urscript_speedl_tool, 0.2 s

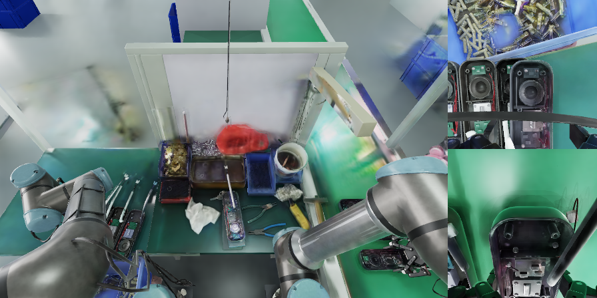R 632 948 228, -50 87 -1, 2 1 -100, 74. L -545 865 353, 0 100 0, -98 0 22, 88. Camera 980, 0 78 63, 100 0 0

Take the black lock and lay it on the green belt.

speedl(in_tool([0.003, -0.003, 0.006, 0.00, 0.00, 0.00]), a=5) # right
rq_move(109) # right
speedl(in_tool([-0.003, -0.001, 0.002, 0.00, 0.00, 0.00]), a=5) # left
rq_move(1) # left
